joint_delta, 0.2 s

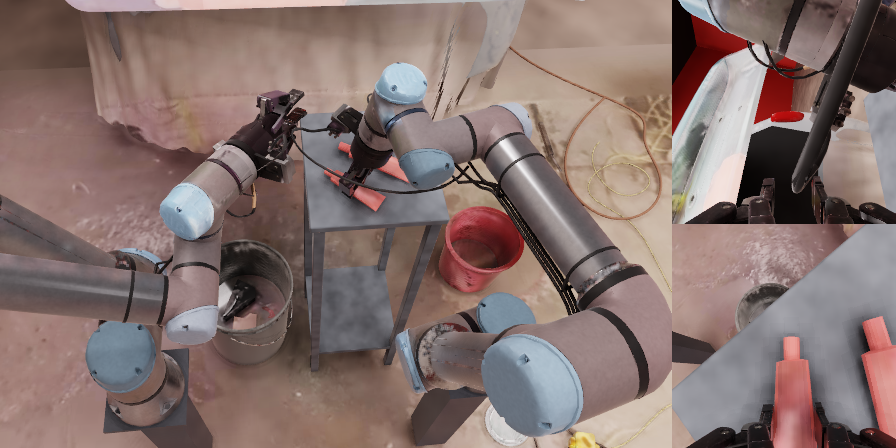R joints 105 -114 120 -103 -81 148, 292 -96 919, 7 17 -98, 74 -67 -6, 35. L joints -2 -119 142 -192 -36 -109, 340 14 1109, 80 -59 -11, -20 -9 -98, 33. Camera -396 54 1892, 52 -9 -85, -10 -99 4

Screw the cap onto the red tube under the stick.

R500500500499499500520 L500500500500500500499
